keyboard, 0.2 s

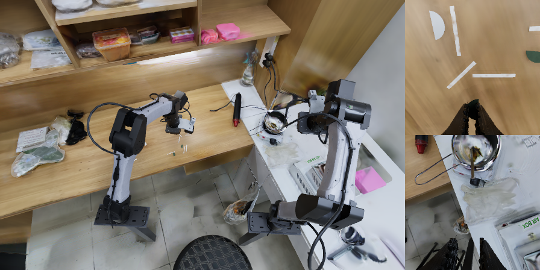R 371 595 431, 1 89 47, 100 3 -6, 20. L -113 875 587, 2 100 6, -10 7 -99, 8. Camera 917, 2 84 55, 100 -3 0

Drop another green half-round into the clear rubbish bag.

R> x1 L> x8
